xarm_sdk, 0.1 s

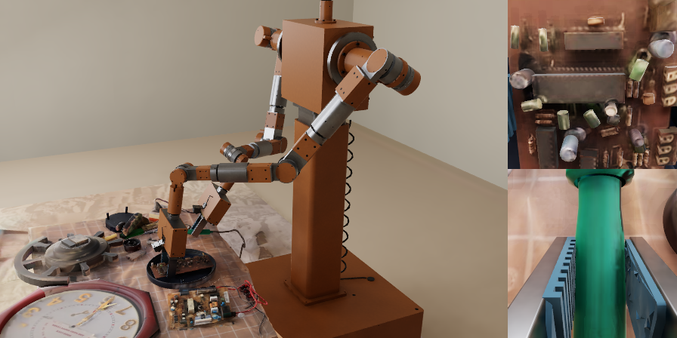R 422 -94 31, 57 -9 -82, -15 -99 0, 20. L 573 100 27, 15 -1 -99, -3 -100 0, 71. Base. Camera 969 1621 908, -38 -86 -34, -91 41 0
right.set_servo_cartesian([421.6, -94.0, 31.0, 179.9, -35.1, -8.5])
right.set_gripper_position(194)
left.set_servo_cartesian([573.4, 100.5, 27.3, 179.9, -8.8, -2.0])
left.set_gripper_position(688)
base.move(0.0, 0.0, 0.0)

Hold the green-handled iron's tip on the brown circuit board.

right.set_servo_cartesian([422.5, -93.5, 28.4, 179.9, -35.1, -8.5])
right.set_gripper_position(0)
left.set_servo_cartesian([573.4, 100.5, 27.3, 180.0, -8.8, -2.0])
left.set_gripper_position(563)
base.move(-0.1, 0.0, 0.0)
